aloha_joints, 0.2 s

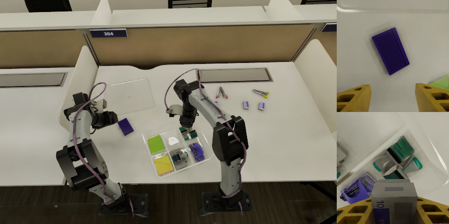R joints 24 116 102 -79 0 -48, 344 -74 129, -4 -1 -100, 95 -30 -3, 28. L joints 22 95 73 -52 24 7, 354 304 138, 39 -27 -88, 14 -93 35, 44. Camera -91 14 915, 54 1 -84, -2 -100 -2
[0.390, 1.666, 1.280, -0.906, 0.411, 0.115, 0.47, 0.420, 2.019, 1.786, -1.376, -0.007, -0.844, 0.30]

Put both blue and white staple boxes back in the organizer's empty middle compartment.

[0.392, 1.659, 1.285, -0.903, 0.406, 0.117, 0.47, 0.515, 2.033, 1.813, -1.374, 0.002, -0.996, 0.24]
